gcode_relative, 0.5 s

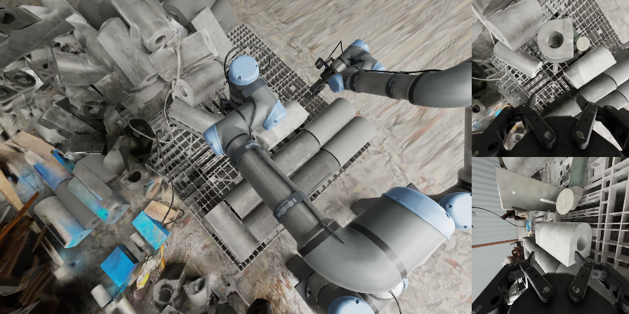R 659 -272 186, -2 84 -55, 1 -55 -84, 87. L 733 91 393, 7 -4 -100, -57 -82 0, 88. Camera 458 331 1204, 17 -14 -97, -61 -79 1

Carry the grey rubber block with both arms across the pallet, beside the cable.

T1 G91 G1 X0.0 Y0.0 Z0.0 A0.0 B0.0 C0.0 S87.6
T2 G91 G1 X-1.0 Y-10.3 Z-44.0 A-5.6 B-2.1 C-16.3 S87.6
